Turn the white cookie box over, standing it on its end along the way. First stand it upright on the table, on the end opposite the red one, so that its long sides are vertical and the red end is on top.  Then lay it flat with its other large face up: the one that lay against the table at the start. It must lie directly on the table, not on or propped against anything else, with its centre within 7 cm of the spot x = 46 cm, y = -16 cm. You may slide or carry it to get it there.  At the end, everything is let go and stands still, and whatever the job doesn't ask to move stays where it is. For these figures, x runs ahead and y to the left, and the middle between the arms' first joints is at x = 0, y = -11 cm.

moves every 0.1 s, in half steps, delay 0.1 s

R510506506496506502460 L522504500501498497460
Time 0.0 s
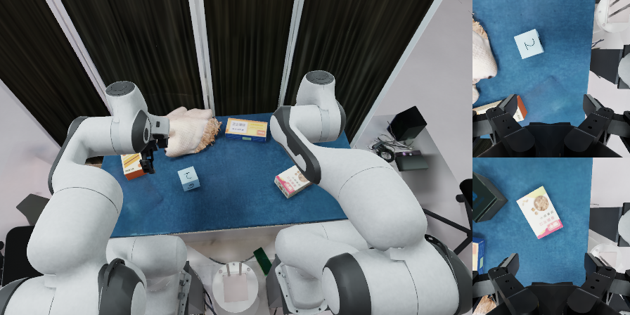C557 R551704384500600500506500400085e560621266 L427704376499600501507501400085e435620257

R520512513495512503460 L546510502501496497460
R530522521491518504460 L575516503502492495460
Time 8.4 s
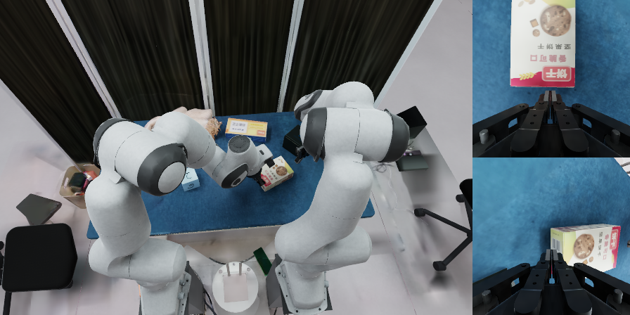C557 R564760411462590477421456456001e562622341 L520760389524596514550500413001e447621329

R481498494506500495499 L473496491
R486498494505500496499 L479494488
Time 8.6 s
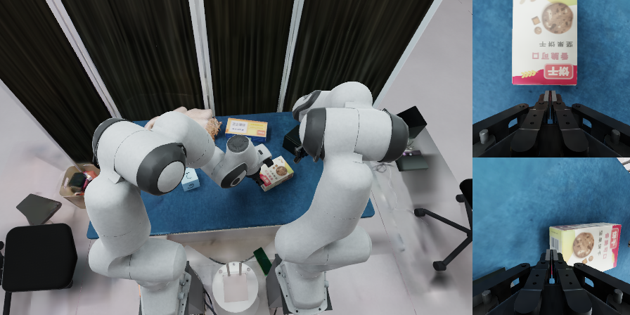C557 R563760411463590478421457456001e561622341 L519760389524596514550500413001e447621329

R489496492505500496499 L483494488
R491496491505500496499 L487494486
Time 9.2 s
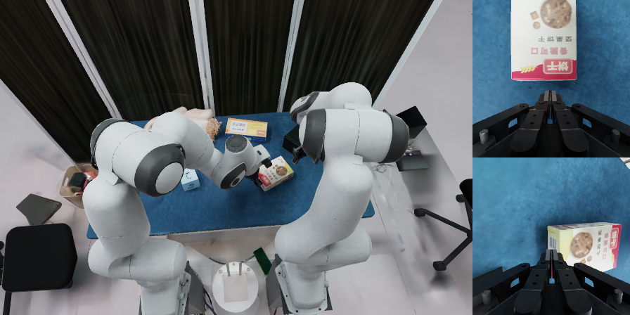C557 R562759410464591480421459455001e561621339 L517760387523596513549500413001e446620327

L496496500
hold
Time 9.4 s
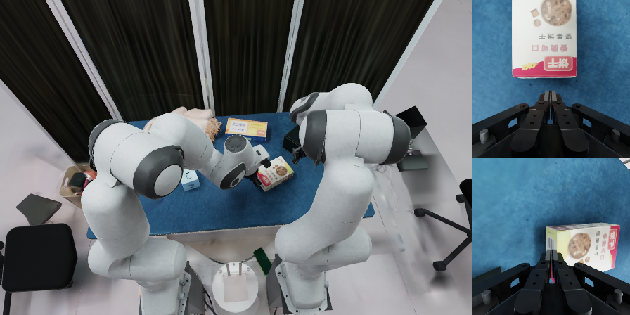C557 R562759410464591480420459455001e561620338 L517759387523597513549500413001e446620326

R502502504
R502504504 L503504501
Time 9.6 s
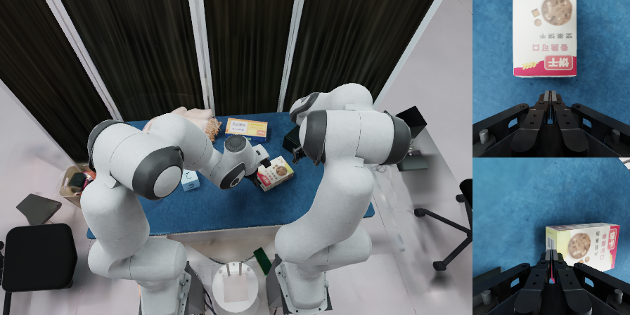C557 R562759410464591480420459455001e561620338 L517759387523597513549500413001e446620326

R502504504 L503504501
R502504504 L503504501
R502504504 L503504501
R502504504 L503504501
R502504504 L503504501
R502504504 L503504501
R503524505 L508518503
R503544505 L511534504
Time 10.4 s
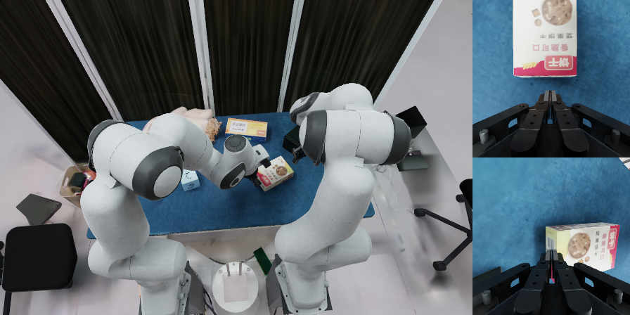C557 R562759410464591480420459455001e561620338 L516759387523597513549500413001e446620326

R499562503 L517548507
R493572499 L525556510
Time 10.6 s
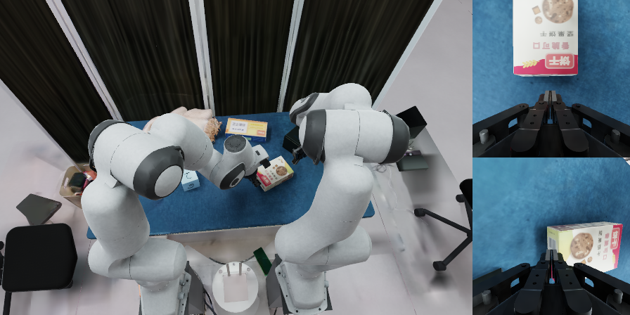C557 R562762410464591481419459457001e561621341 L516761387522597512548500413001e447620327

R491560500 L530552512
R493546499 L529544513
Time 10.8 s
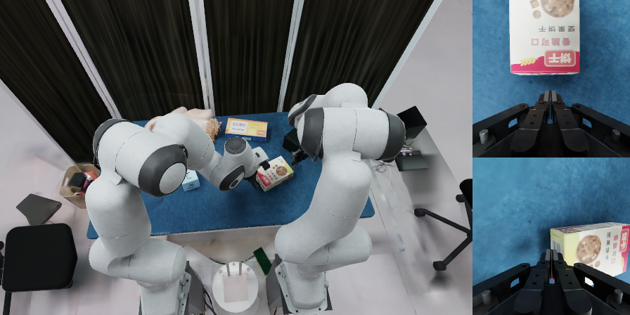C557 R561768409464591480419459458001e560623344 L516765387522597512548500412001e448622329

R497524504 L526532512
R499508507503494501499 L521520512
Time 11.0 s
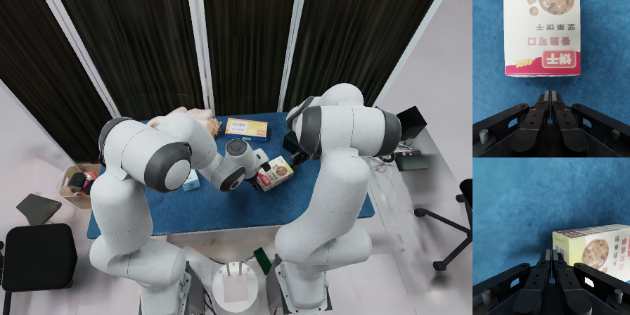C557 R561771408465591479419459458001e560624346 L517767387522597511548499412001e450623331

R497500508503494501499 L520512513
R496498506504494503499 L520506513
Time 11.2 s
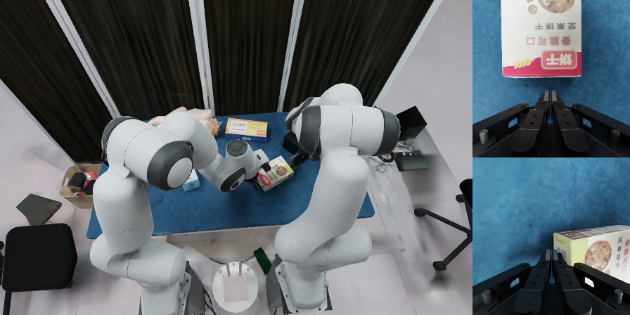C557 R561771409465591479419459458001e560625346 L517768387522597511548499412001e450624332

R492498502504494503499 L525504514
R488498499 L528504515
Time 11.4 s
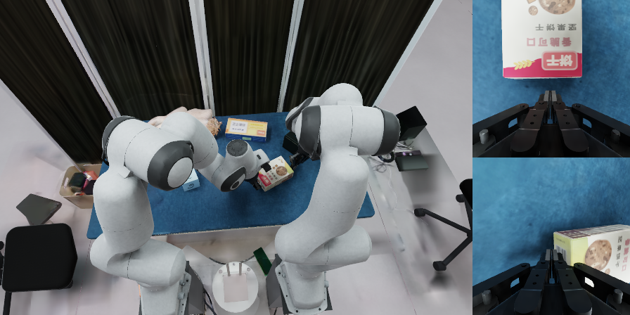C557 R561771409465591479419459458001e560625346 L518768388522597511548499412001e450624332

R483498497 L530504516
R481498494 L533508517
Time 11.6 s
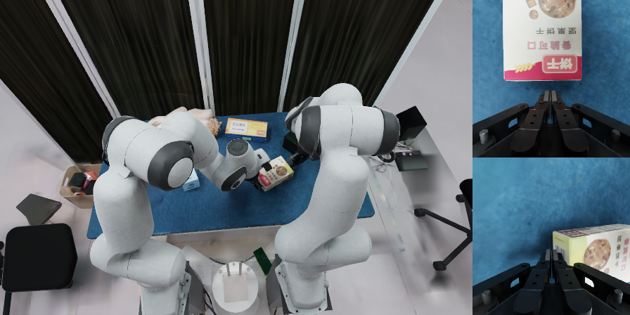C557 R560771409464591479419459458001e560625346 L519767388523597512548500412001e450624332

R482498491 L530510516
R483498488 L528512515
